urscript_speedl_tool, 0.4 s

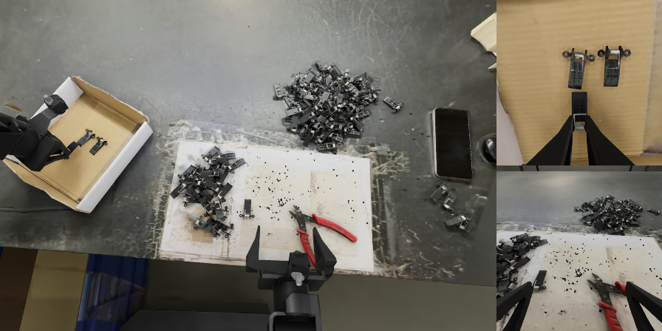R 67 518 29, 3 37 93, 100 1 -3, 99. L -411 568 206, 10 98 15, 80 1 -60, 13. Camera 600, -1 96 29, 100 1 0

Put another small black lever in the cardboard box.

speedl(in_tool([0.000, 0.000, 0.000, 0.00, 0.00, 0.00]), a=5) # right
rq_move(3) # right
speedl(in_tool([0.000, -0.002, 0.018, 0.00, 0.00, 0.00]), a=5) # left
rq_move(255) # left
